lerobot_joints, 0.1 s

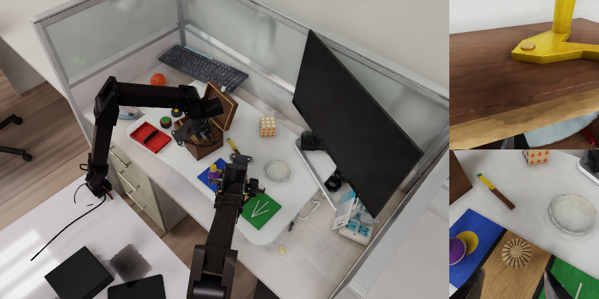R joints 35 75 44 -7 4 2, 321 -93 96, 66 39 -64, 51 -86 -1, 55. L joints -26 108 90 -59 -19 165, 388 163 62, 27 19 -94, 14 96 24, 4. Camera -150 -491 1063, 43 43 -79, 71 -70 0
{"right_j1.pos": 34.7, "right_j2.pos": 75.2, "right_j3.pos": 44.1, "right_j4.pos": -6.9, "right_j5.pos": 4.1, "right_j6.pos": 1.8, "right_grip.pos": 63, "left_j1.pos": -26.3, "left_j2.pos": 108.4, "left_j3.pos": 89.6, "left_j4.pos": -58.8, "left_j5.pos": -18.9, "left_j6.pos": 164.8, "left_grip.pos": 5}

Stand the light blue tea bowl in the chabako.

{"right_j1.pos": 34.7, "right_j2.pos": 75.2, "right_j3.pos": 44.1, "right_j4.pos": -6.9, "right_j5.pos": 4.1, "right_j6.pos": 1.8, "right_grip.pos": 63, "left_j1.pos": -26.3, "left_j2.pos": 109.0, "left_j3.pos": 89.3, "left_j4.pos": -58.1, "left_j5.pos": -18.3, "left_j6.pos": 164.3, "left_grip.pos": 0}
